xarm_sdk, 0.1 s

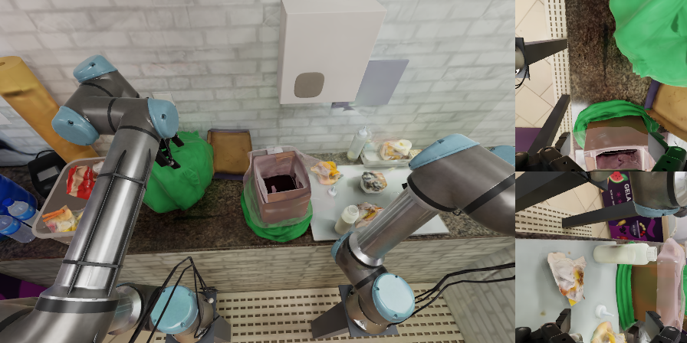R 365 -519 189, 7 82 -57, 5 57 82, 87. L 384 302 430, 2 -35 -94, 100 3 1, 88. Camera -116 73 967, 62 -2 -78, -4 -100 -1
right.set_servo_cartesian([364.5, -519.5, 188.8, 124.9, -0.2, 174.9])
right.set_gripper_position(843)
left.set_servo_cartesian([383.6, 301.5, 429.8, 179.5, 20.4, 91.6])
left.set_gripper_position(850)

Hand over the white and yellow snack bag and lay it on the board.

finish()
